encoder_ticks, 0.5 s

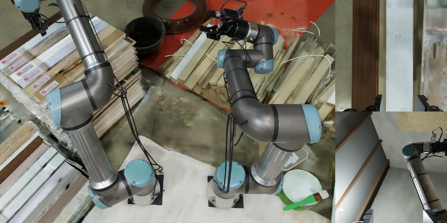R joints -88 -92 -107 -48 207 -161, 431 -62 624, -20 89 41, 2 43 -90, 69. L joints 119 -62 31 -65 -87 246, 509 623 497, 6 9 -99, -60 -80 -10, 49. Camera -472 22 1418, 54 4 -84, 4 -100 -2
1046,1000,835,1497,4399,215,69,3398,1341,2406,1313,1053,4845,49

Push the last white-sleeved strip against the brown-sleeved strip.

1046,1000,835,1497,4399,215,69,3400,1346,2402,1303,1056,4847,9
